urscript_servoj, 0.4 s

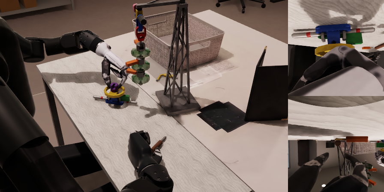R joints -22 -60 47 7 -117 11 -60, 373 -214 39, 81 46 -36, -49 87 -1, 33, tips 6 92 171, 8 147 179, -12 101 122, -23 102 121, -37 101 123. L joints -38 37 -32 5 0 -11 -45, 392 88 70, -58 -64 -50, 71 -70 7, 25, tips 29 108 163, 31 158 167, 30 111 106, 50 114 101, 65 118 97. Camera 47 -779 683, 39 72 -58, 88 -48 -1
servoj([-0.3791, -1.0503, 0.8213, 0.1238, -2.0395, 0.1973, -1.0441]) # right
rq_move(163) # right
set_thumb([0.006, 0.092, 0.171]) # right
set_index([0.008, 0.147, 0.179]) # right
set_middle([-0.012, 0.101, 0.122]) # right
set_ring([-0.023, 0.102, 0.121]) # right
set_little([-0.037, 0.101, 0.123]) # right
servoj([-0.6712, 0.6395, -0.5619, 0.0837, 0.0014, -0.1860, -0.7795]) # left
rq_move(187) # left
set_thumb([0.029, 0.108, 0.163]) # left
set_index([0.031, 0.158, 0.167]) # left
set_middle([0.030, 0.111, 0.106]) # left
set_ring([0.050, 0.114, 0.101]) # left
set_little([0.065, 0.118, 0.097]) # left

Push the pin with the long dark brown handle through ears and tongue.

servoj([-0.3916, -0.9909, 0.8243, 0.2007, -2.0539, 0.2090, -1.0729]) # right
rq_move(167) # right
servoj([-0.6717, 0.6394, -0.5619, 0.0837, 0.0016, -0.1854, -0.7809]) # left
rq_move(230) # left
